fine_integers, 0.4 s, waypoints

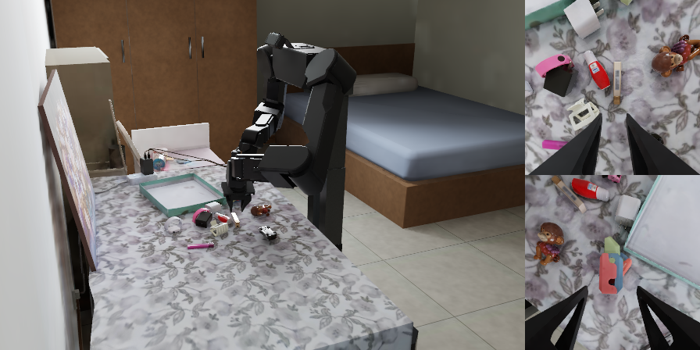R 280 -136 76, 34 23 -91, 58 -81 1, 71. L 391 93 73, -2 -27 -96, -98 17 -3, 34. Base. Camera 965 1668 803, -37 -86 -34, -92 39 0
27977,-13581,7596,-28142,-9085,-6171,7059,39077,9268,7343,18871,-22503,2927,3375,0,0,0

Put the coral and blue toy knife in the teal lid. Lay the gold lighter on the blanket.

28959,-12659,3785,-28222,-9035,-5983,7170,38915,8262,2602,18933,-22443,2737,3464,-25,0,0
